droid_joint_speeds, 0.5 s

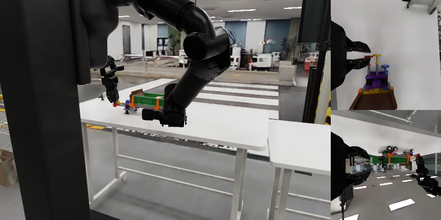R joints 24 -58 46 -106 47 23 -52, 304 -238 134, 94 35 1, 0 -2 100, 41. L joints -50 43 -62 -81 116 55 56, 460 215 72, 18 -2 -98, -9 -100 1, 20. Camera -728 -628 412, 89 37 -27, 39 -92 0

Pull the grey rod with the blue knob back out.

[0.00, 0.00, 0.00, 0.00, 0.00, 0.00, 0.00, 0.59, -0.13, -0.19, 0.04, 0.20, 0.05, 0.10, 0.10, 0.81]
